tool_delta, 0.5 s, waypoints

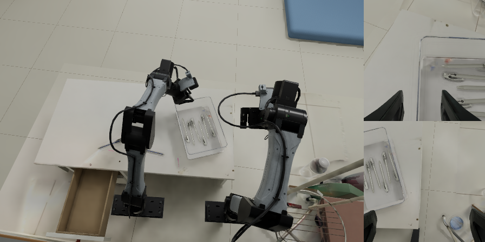R 269 681 366, 2 88 48, 100 -1 -3, 98. L 49 870 583, 70 70 15, 26 -5 -96, 41. Camera 1258, 1 89 46, 100 -1 0

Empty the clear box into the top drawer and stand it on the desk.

R500500500 L505496505500503502499
